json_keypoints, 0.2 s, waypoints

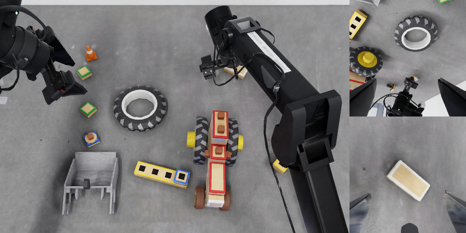R 560 -163 51, 43 -25 -87, 11 -94 33, 87. L 361 189 251, 24 -46 -86, 88 47 -1, 74. Camera -3 2 716, 51 0 -86, 1 -100 1
{"right": {"points": [508.3, -133.0, 155.5, 553.9, -112.6, 33.9, 565.9, -213.4, 68.8]}, "left": {"points": [332.9, 243.8, 353.7, 402.9, 211.0, 250.6, 320.1, 166.8, 251.2]}}

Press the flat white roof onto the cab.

{"right": {"points": [508.7, -132.0, 154.9, 530.0, -128.2, 25.2, 591.6, -199.1, 78.0]}, "left": {"points": [332.8, 243.9, 353.5, 403.1, 211.1, 250.4, 319.4, 166.7, 251.0]}}
